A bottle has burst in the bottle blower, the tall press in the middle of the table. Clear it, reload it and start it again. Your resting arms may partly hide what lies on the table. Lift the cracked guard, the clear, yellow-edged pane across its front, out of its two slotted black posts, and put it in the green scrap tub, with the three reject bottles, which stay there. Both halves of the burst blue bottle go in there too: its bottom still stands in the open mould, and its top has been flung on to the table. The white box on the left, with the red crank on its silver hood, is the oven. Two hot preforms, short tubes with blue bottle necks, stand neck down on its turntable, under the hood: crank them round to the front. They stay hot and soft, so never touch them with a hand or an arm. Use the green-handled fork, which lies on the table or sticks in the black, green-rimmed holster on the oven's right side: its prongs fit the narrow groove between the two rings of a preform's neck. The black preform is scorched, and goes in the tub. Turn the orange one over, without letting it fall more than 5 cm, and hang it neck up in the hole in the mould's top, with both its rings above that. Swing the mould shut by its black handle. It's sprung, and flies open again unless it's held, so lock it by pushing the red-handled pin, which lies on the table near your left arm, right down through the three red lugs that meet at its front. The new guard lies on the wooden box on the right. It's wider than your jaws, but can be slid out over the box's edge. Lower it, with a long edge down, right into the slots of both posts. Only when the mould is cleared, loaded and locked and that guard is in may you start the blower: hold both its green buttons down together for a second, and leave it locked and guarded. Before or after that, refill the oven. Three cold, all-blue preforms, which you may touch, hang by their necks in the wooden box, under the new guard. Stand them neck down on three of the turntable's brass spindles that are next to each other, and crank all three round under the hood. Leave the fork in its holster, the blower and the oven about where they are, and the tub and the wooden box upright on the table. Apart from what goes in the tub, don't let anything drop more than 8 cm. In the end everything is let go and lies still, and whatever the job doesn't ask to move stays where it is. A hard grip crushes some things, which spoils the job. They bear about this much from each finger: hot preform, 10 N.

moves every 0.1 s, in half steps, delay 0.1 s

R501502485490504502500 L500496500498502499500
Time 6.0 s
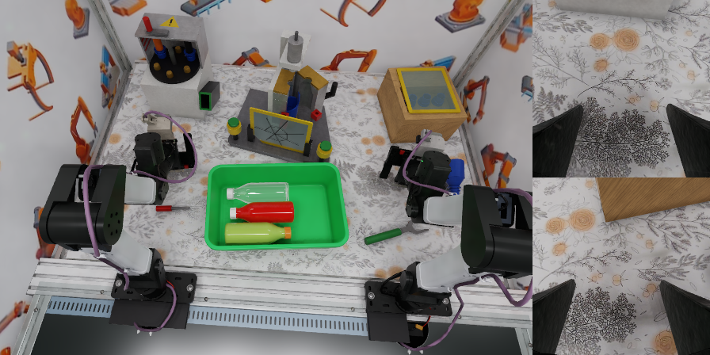C562 R602702369515543589598502482095 L436703379502544590600495501094

R500504473483510506500 L502492500494504499500
R497478460478518513490 L496462517498504499491
R496446456477528518490 L493422539504504499491
R494424454476534522487 L486376565516504500487
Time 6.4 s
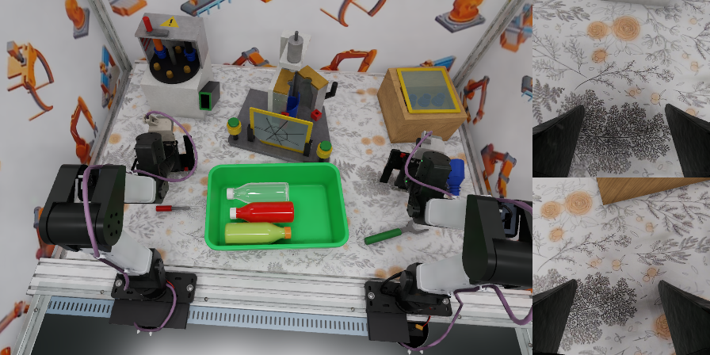C562 R602702364516551584598505479088 L436704378502549587600495501089

R493422452473540525493 L480354572521504501493
R497452441467540524490 L479372560517504502489
R497480433462538523493 L481394550511504502493
R499494433464534521500 L484414539509504502495
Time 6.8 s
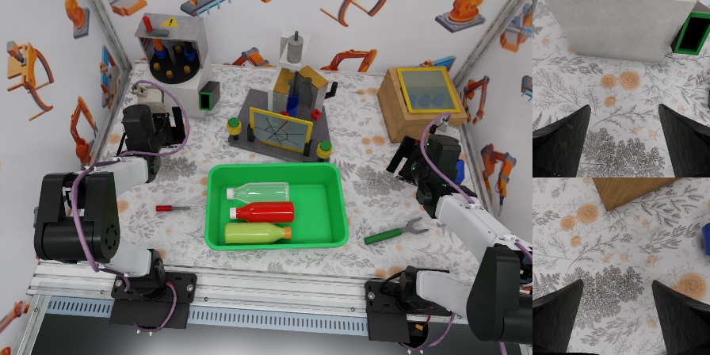C562 R599689361521559578593514465075 L433685390502540592600495500075

R498492437470532519495 L484412539509504502492
R498484445475532518495 L485406540511504504492
R497478451479530517500 L484398545513504503495
R496478456479530517495 L482400545513504503492
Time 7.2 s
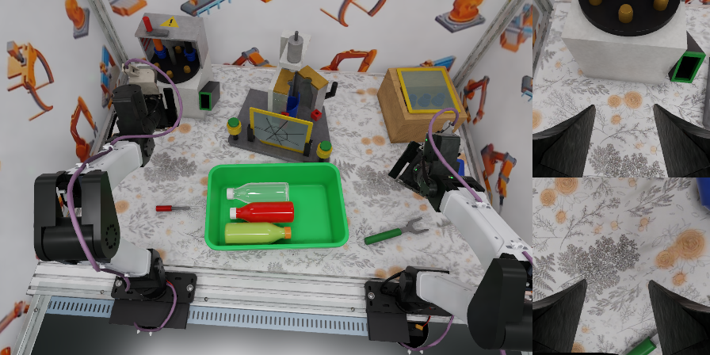C562 R598691352523574564585516451069 L431674397502536593600496500065

R495480454479530517500 L482404545513504501493
R495482454479530515500 L481414543511504502500
R495484452479530515495 L481420543509504502493
R495486452479530515495 L481420543509504502493
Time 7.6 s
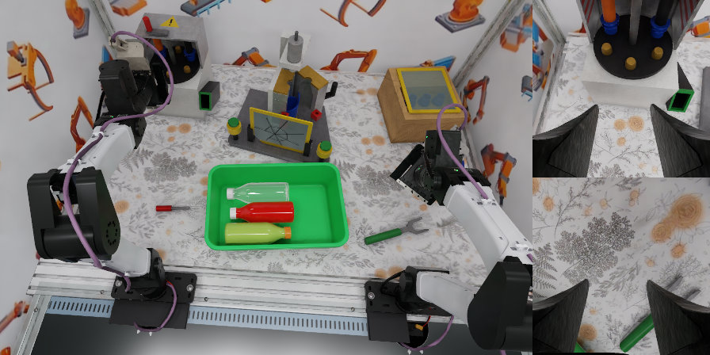C562 R597690346522582552577518439063 L428659404502529596600496499057

R495486452477530516500 L482414545509502502495
R498486464484522512500 L487438532507502503500
R495488462482524512500 L485440534509502502493
R492490457479524515500 L481442541509500504494
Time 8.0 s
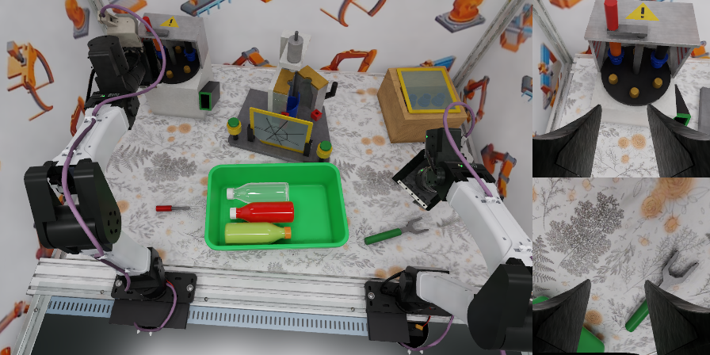C562 R596690341522588543568517429060 L427648410501524597600497499050

R492488457477526518500 L479434550511500504500
R489490451474530522492 L480442566513500503500
R487494442471534525492 L482458574511500504500
R486494450474526522494 L485476559507500503500
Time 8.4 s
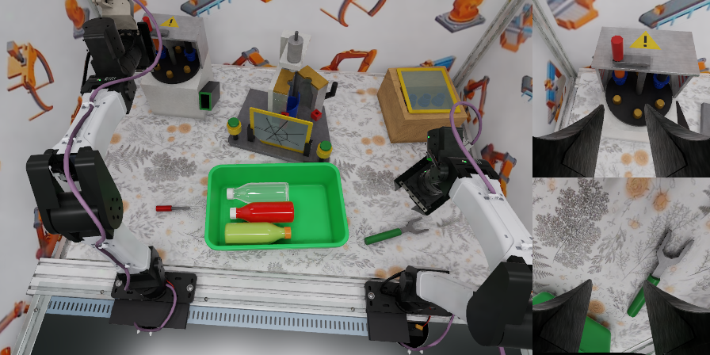C562 R595690335519593532558516420055 L425641419501520598600498500045

R483500444471528525500 L488488548505500503494
R481504443471528525500 L492486537505500503494
R482504449474524522500 L493476530507500503500
R482506451476522520494 L493476522507500503500
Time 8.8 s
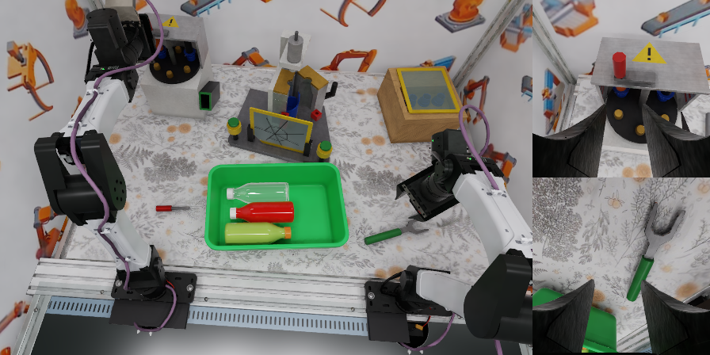C562 R593692329512597519545512411052 L424642427501520598600498500040

R483508453476520520494 L494480512507500503500
R482512451473520518500 L496478509507500503500
R484514450475518516500 L496478509507500503500
R484514450475516516500 L494478510507500503500
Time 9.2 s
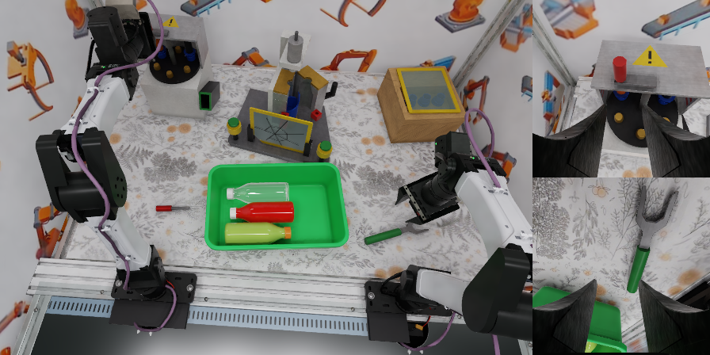C562 R593693327508599514537510408046 L424642427501520598600498500040

R485512454478512513500 L496480507507500503500
R487512454478512511500 L495484505
R487512454478512511500 L497490503
R491514453478514511500 L497490503
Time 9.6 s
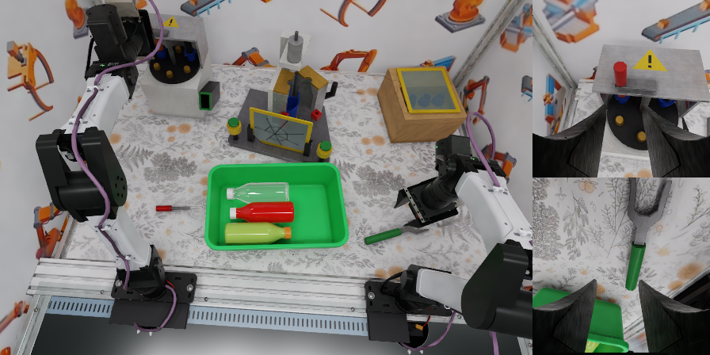C562 R592694325505599510533508406046 L424641428501519598600499500040

R492512455478512511500 L497492503
R491508459481508508500 L497494503
R490504463483506508500 L497496503
R488502466483504506500
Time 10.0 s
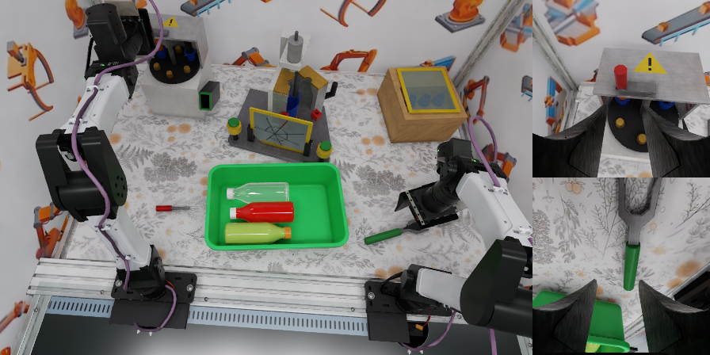C562 R592696323503600507529506404046 L424640428501517599600499500040

R488502466483504506500
R490502465483504506500
R491502469487504505500
R492500475489502505500
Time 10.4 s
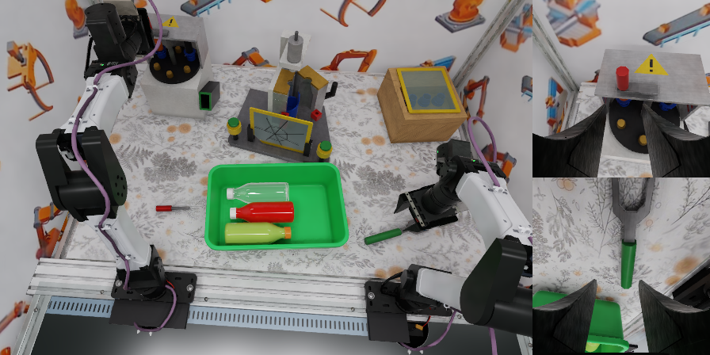C562 R592696321502600504528504404046 L423640428500517599600499500040

R496500482493502504500
R498500490
hold
hold
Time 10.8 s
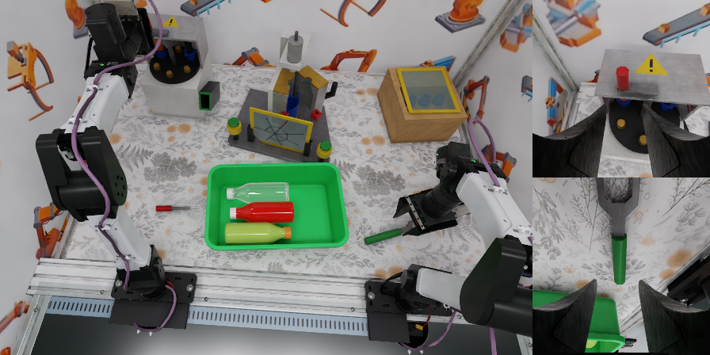C562 R591696319500600500527500404046 L423640428500517599600499500040

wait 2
R503510512505498497500 L501506506498500500500
R505518521509498496500 L500512510496500499500
R506538525509498496500 L498518527
R508552533513498495500 L498526537494500499500
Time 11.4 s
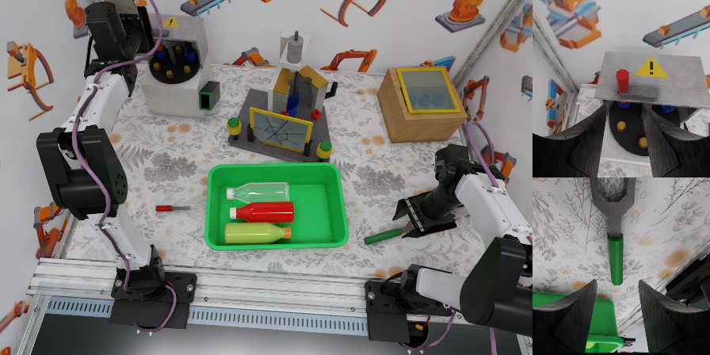C562 R591698318500600499526499404046 L423639430500516599600499500040

R508544533513498495500 L500524529494500499500
R507536531514498497500 L500522529494500499500
R506528534514498497500 L502514528
R504530528512496497500 L501510533
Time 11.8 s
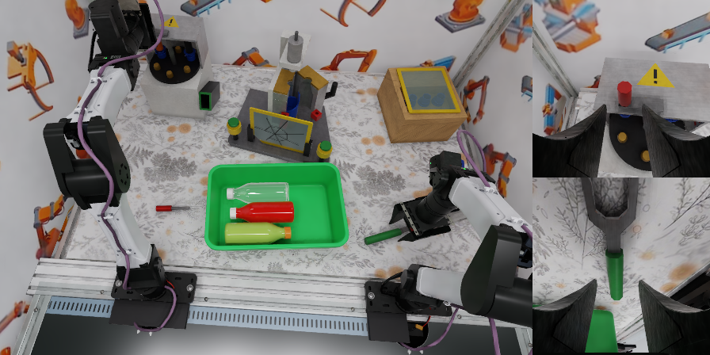C562 R591705318500600498526499404046 L422641436500516599600499500040

R503524524509496496500 L504518519494500499500
R505520523509496496500 L505526511491500498500
R505518523509498496500 L506526509491500498500
R503520520507498496500 L507520511492500500500
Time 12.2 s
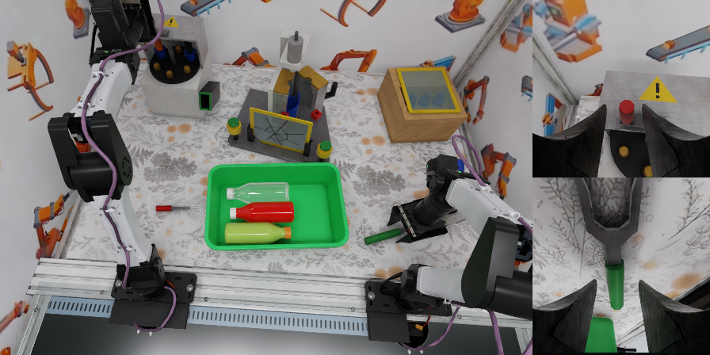C562 R591708318499600498526498404046 L422639440500514599600499500040

R502520516508498498500 L506518509492500500500
R502514518510496498500 L507522504491500498500
R502514516508496498500 L508524500491500498500
R503512514505496497500 L508528498489500498500
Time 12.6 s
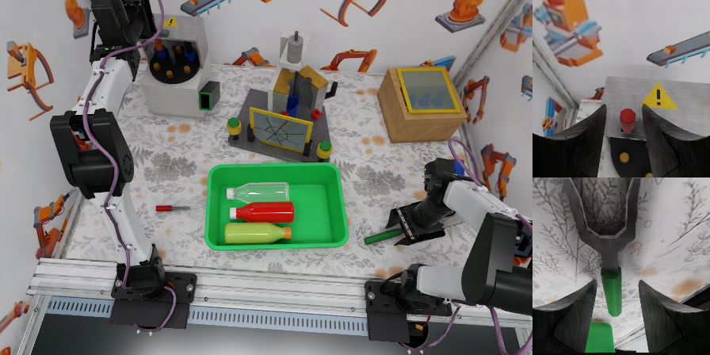C562 R591711317499600497526498404046 L422638442500513599600499500040

R503512514505496497500 L507526496489500498500
R504508516505496497500 L507526496489500498500
R502506518507496496500 L508526498489500498500
R503504520508496498500 L508522498492500500500
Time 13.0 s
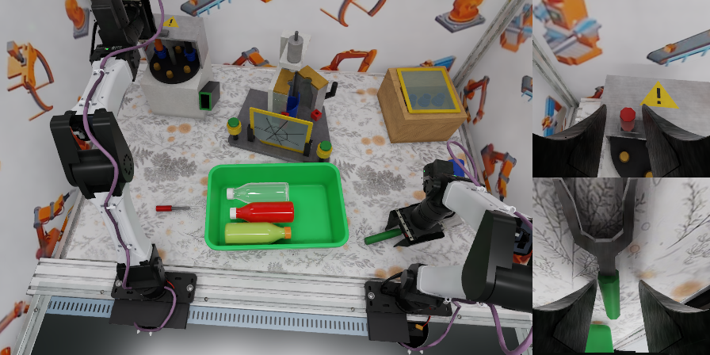C562 R590712316499600496526496404046 L422639442500514599600499500040

R503502520510496498500 L506516499
R502502518508496498500 L501510498
R504502518507496496500 L502504500
R504502516507498496500
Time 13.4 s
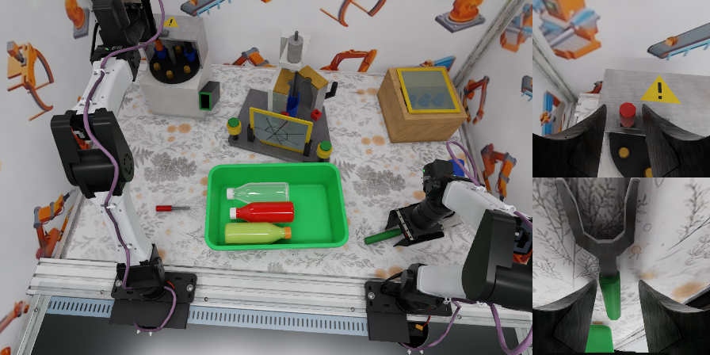C562 R590712316499600496526497404046 L422641442500517599600499500040

R501502514506498499500
R501502514506498499500
R501502514506498499500
R501502514506498499500
R501502514506498499500
R501502514506498499500
R501502514506498499500
R501502514506498499500
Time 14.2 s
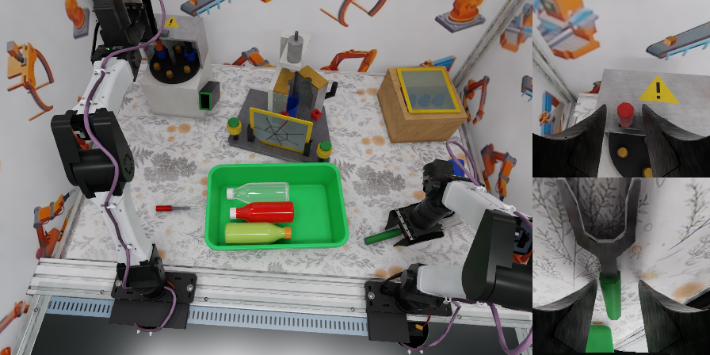C562 R590712316499600497527497404046 L422642442501517599600499499040

R501502514506498499500
R503502514506498499500
R503502514506498499461 L498494499502500500468
R501502514506498499461 L498488499504500499468
R500500500500498498477 L498486490506498501482
R500498490496498499488 L493486479506496501492
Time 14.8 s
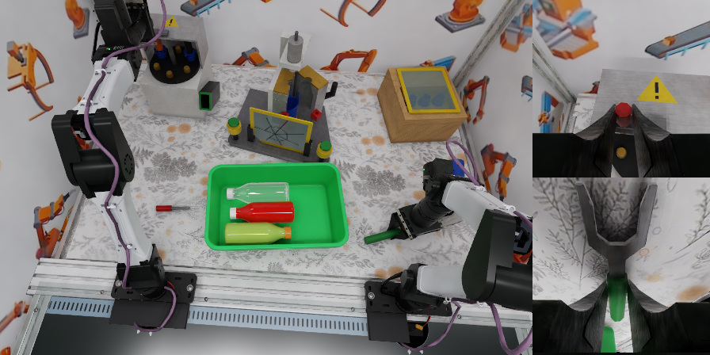C562 R591712318499600499527499404020 L423642442501517599600499499017

R497484480492498500488 L500486463506496501492
R496468474488498501488 L506488445502496500492
R493440471488500503490 L513490440
R492410473489500505490 L522490444
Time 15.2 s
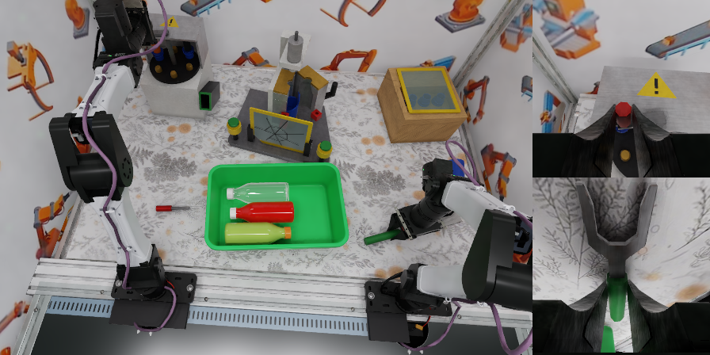C562 R590711316499600496527496404020 L423641437499514599600500501017

R494412483495500503490 L519490457
R485408489497498505490 L522490462
R476410487496498507490 L526492463498500499490
R476418487496498507490 L525492466
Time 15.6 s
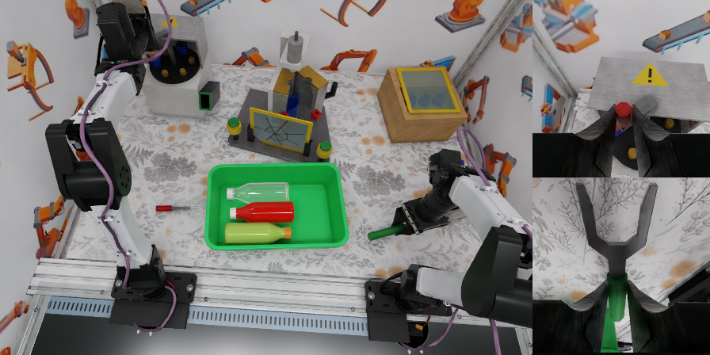C562 R590701318499600498528498404020 L425641434498514599600500502017

R465416500502498508490 L527494467
R453416503504498509490 L528494469496502499490
R446414508506496509490 L530496470
R444410517510498510490 L531498472
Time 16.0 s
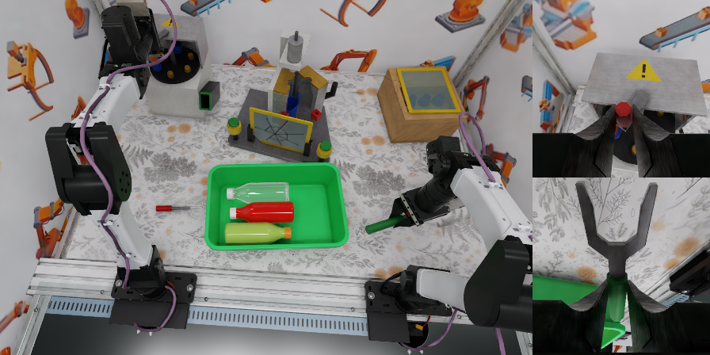C562 R585692321497600501533502406020 L428641432497514599600500503017

R444412517510500510490 L533502474494504499490
R442412517511500512490 L535504475494504499490
R442418524513500511490 L536504479494504499490
R439422528517500512490 L539508481494506499490
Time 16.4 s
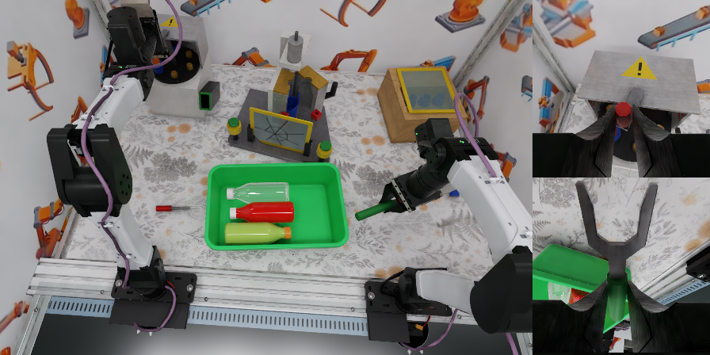C562 R576681327493599509538511408020 L430641431495514599600500505017

R438428535517498512490 L543510482492508500490
R453442527513500511490 L542510484492510500490
R450446532515500511490 L546510487491510498490
R443448538517500512490 L553514488491512498490
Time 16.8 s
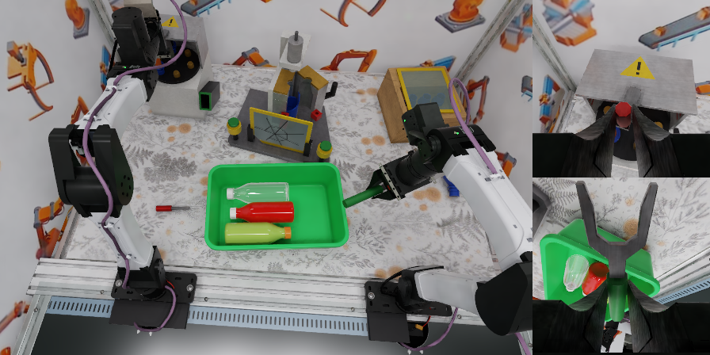C562 R567673332488598517541521411020 L431641430492514599600500508017

R429444547524496513490 L557514491489514498490
R445450546521500512490 L555514491489516498490
R442450550524500513490 L555514500489516498490
R436450554524498515490 L553516506489514498490
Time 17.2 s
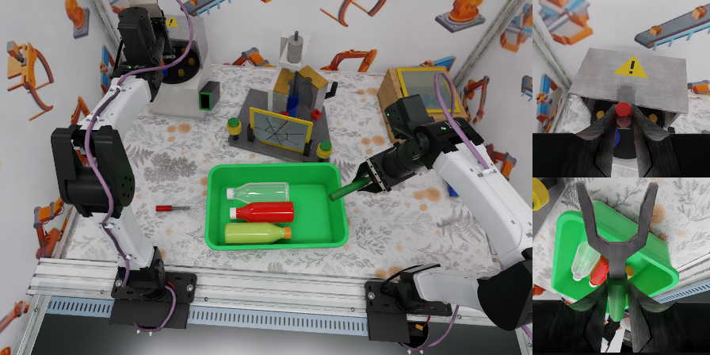C562 R558670335484596522545527415020 L434641430492515599600500508017

R422446561528494516490 L547516510489512498490
R439450555526498515490 L539516509492510500490
R437448558526498516490 L532514515492510500490
R433444558528498516490 L528514522492510500490
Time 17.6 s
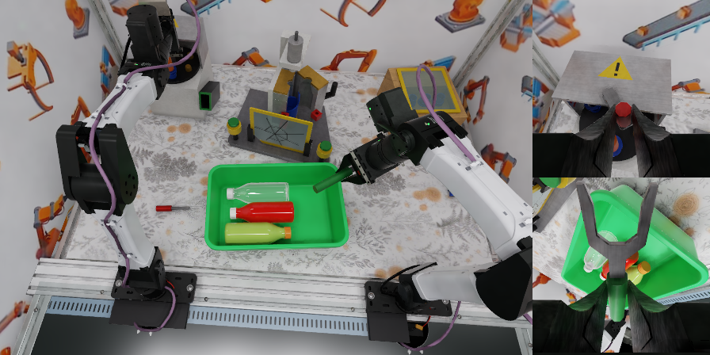C562 R548667340479594527547534419020 L439642432495516599600500505017

R418440564531494518490 L530512530491510498490
R437446556528496516490 L520512524494508499490
R437444558529498518490 L509508522496506499490
R431440559529498518490 L503504524498506499490
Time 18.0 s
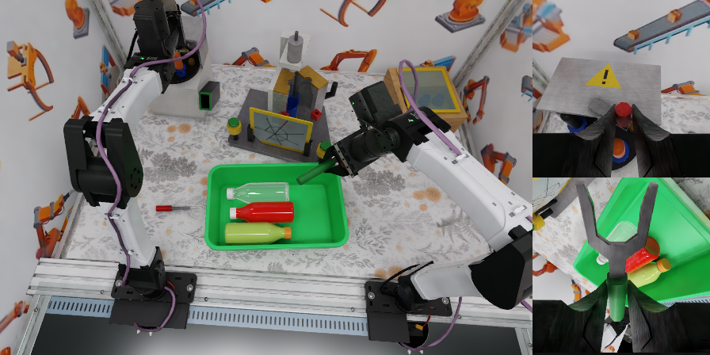C562 R538665345472590533550543424020 L443642436498516599600499502017

R414434563531494519490 L501500531
R433438557529496518490 L499500523
R435438558529496518490 L499500513
R431436557529496518490 L499500504
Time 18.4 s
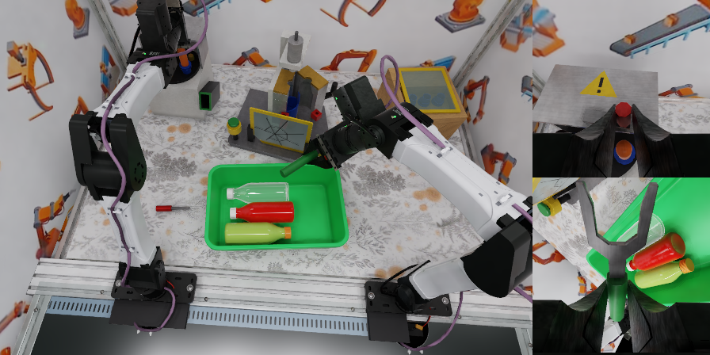C562 R528663349466586537551550430020 L444642439499516599600499501017

R416430563529492520490
R414432561529492520490
R425434556529494520490
R436436550527496518490
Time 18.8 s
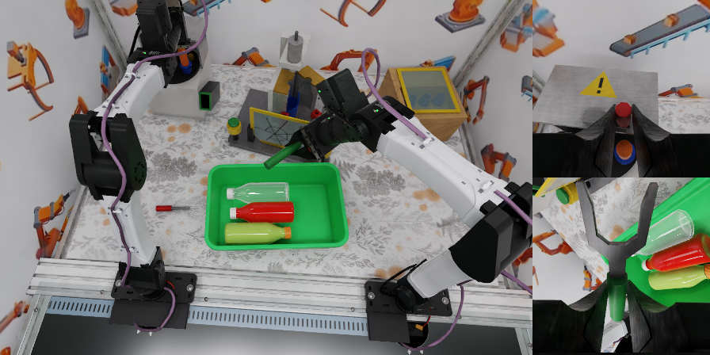C562 R516660355459582541553558438020 L444642440499516599600499501017

R445438546524496517490
R453438544524498517490
R464442539522500515490
R469444534520500514490
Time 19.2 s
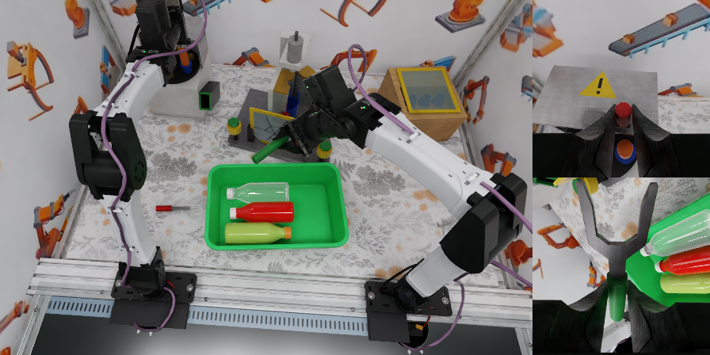C562 R511659357456579542553561441020 L444642440500517599600499500017

R469444534520500514490
R467442536520500514490
R467444534520500514490
R467444534520500514490
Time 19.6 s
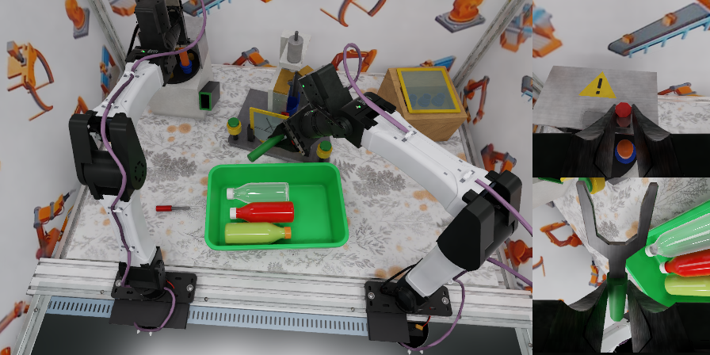C562 R508658359454578543553563443020 L444642440501517598600499499017

R469444534520500514490
R475444533519500512490
R480446529517500512490
R484446528517502510490
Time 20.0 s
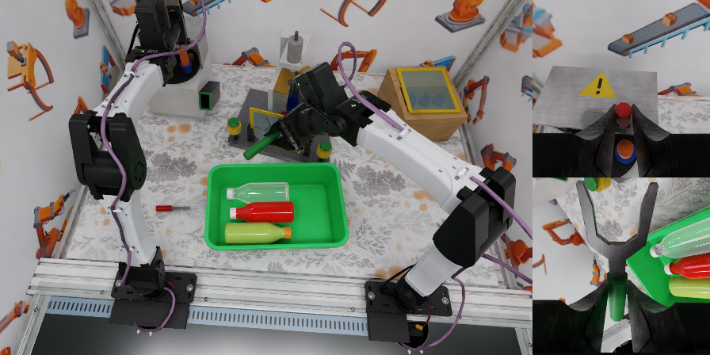C562 R506658359453577544553564444020 L444642440501517598600499499017

R484448526517502510490
R485448526517502510490
R485450526517502510490
R489456523514502509490
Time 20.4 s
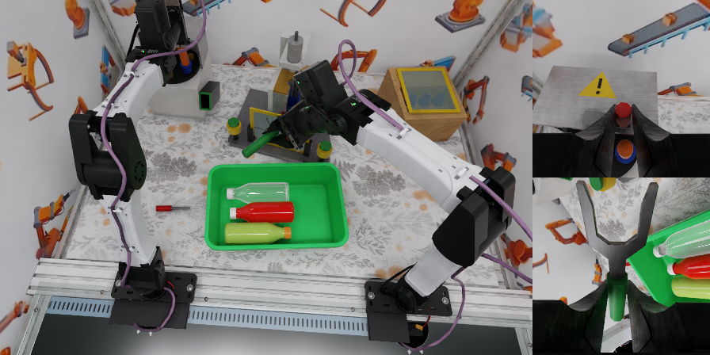C562 R505656360452575545552566445020 L444642440501517598600499499017

R493470516510502506490
R498486511507502503490
R501498506
R503502503
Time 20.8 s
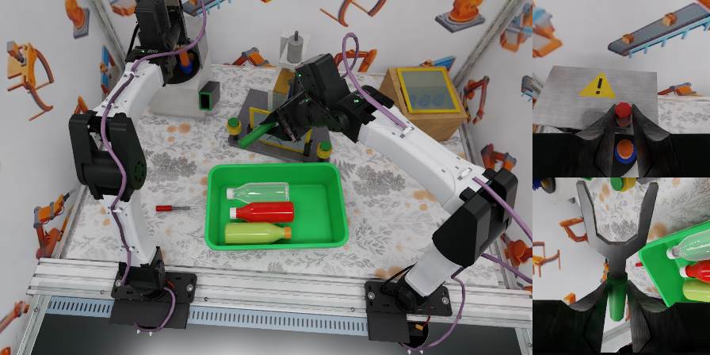C562 R503651363449571549549571449020 L444642440501517598600499499017

R504502499
R504504499
R503504497
R501504498
R503504497
R503504497
R501504498
R501504498
R501504498 L500500500500500500536
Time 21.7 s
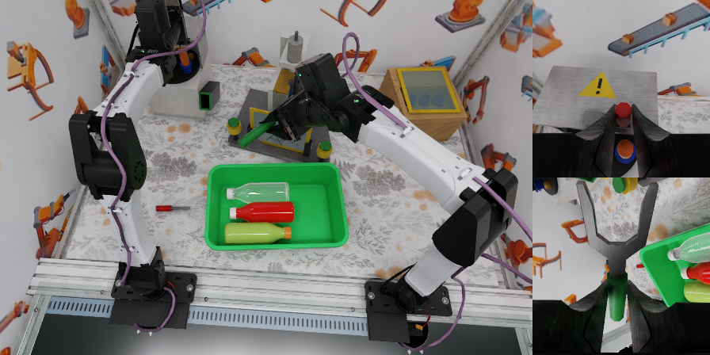C562 R503651363450571550549571449020 L444642440501517598600499499017

R501504498 L500500500500500500536
R501504498 L500500500500500500527
hold
L500496500
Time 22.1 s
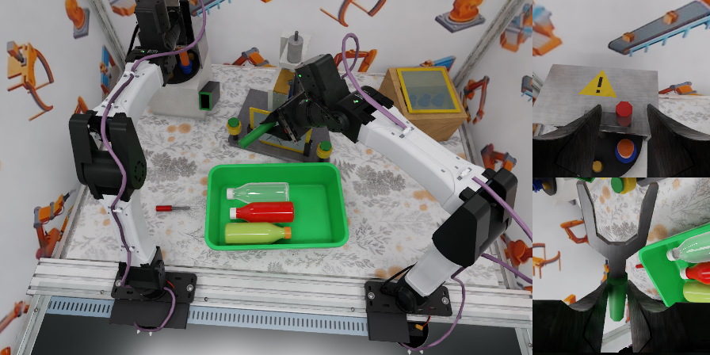C562 R503651363450571550549571449020 L444642440501518598600499499051

L502496500
L500496500
L500496500
L502496500
L501496498
L501496496
L499490488
L499484478498500500500
L500474465
L500462455500498500500
L499448433
L499436414508498500500
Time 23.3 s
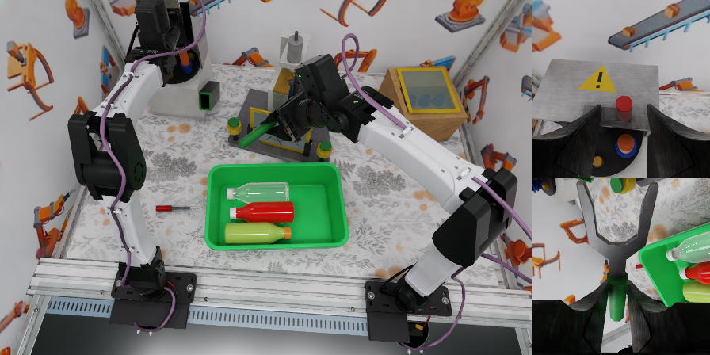C562 R503651363450571550549570449020 L443643438501521598600499499051

L503438399508500500500
L506446394506500501500
L515456396503504497500
L521464397503510495500
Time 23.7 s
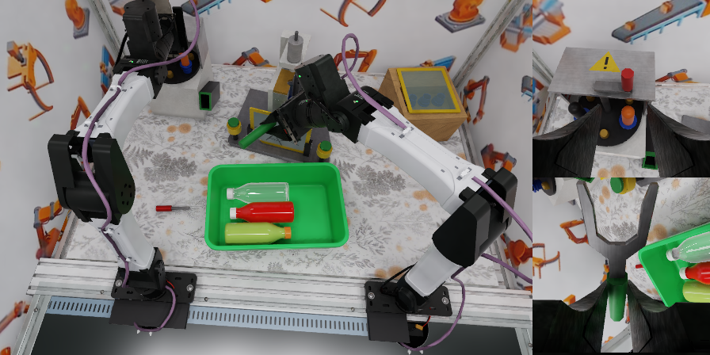C562 R503651363450571550549570449020 L442636423501519598600499499051

L523476421501510496500
L533488421500516490500
L542498416498524484500
L544506414496526482500
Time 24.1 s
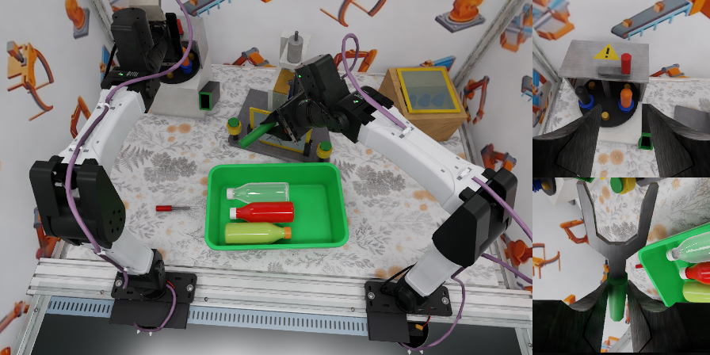C562 R503651363450571550549570449020 L443634414504519598600496497051

L544498408497530478500
L545492403498532474500
L541500402498532472500
L536504399495532470495
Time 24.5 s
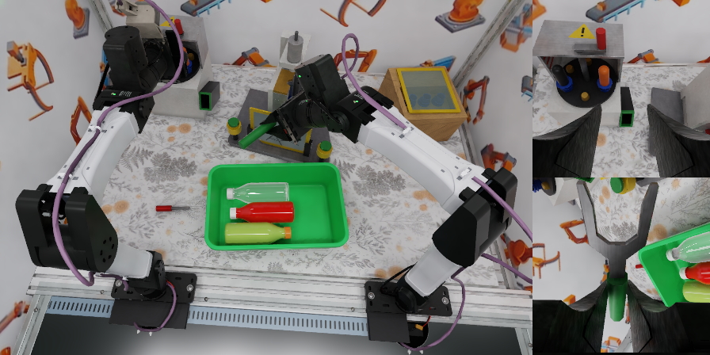C562 R503651363450571550549570449020 L449635401518520596598486484051

L538506397495532470495
L537508403496532472500
L538508399495532470500
L538510397495532470500
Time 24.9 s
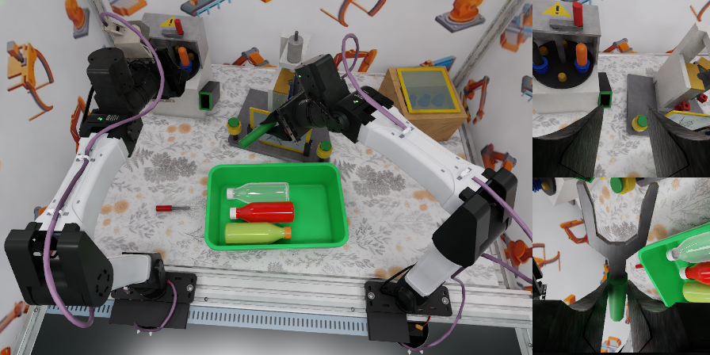C562 R503651363450571550549570449020 L452636387534518592591471472047

L537510401496530472500
L539508401498530472500
L538508399497530470500
L533508412498526474500
